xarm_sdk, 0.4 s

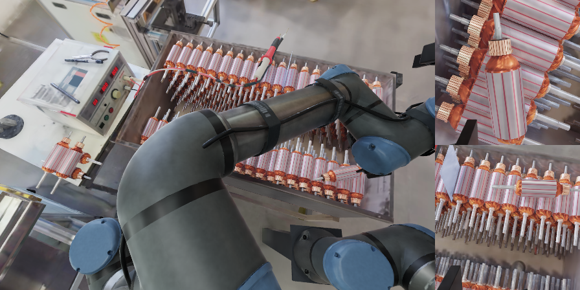R 373 -375 484, 51 -2 -86, -3 -100 1, 88. L 288 -397 165, 1 -4 -100, 98 18 0, 72. Camera 82 -8 793, 34 7 -94, 8 -100 -4
right.set_servo_cartesian([372.8, -375.0, 483.8, 179.7, -30.6, -1.5])
right.set_gripper_position(850)
left.set_servo_cartesian([287.8, -397.1, 165.0, -179.9, 2.2, 100.6])
left.set_gripper_position(698)

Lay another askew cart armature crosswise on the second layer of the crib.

left.set_servo_cartesian([286.8, -433.1, 133.2, -179.8, 2.0, 105.6])
left.set_gripper_position(703)
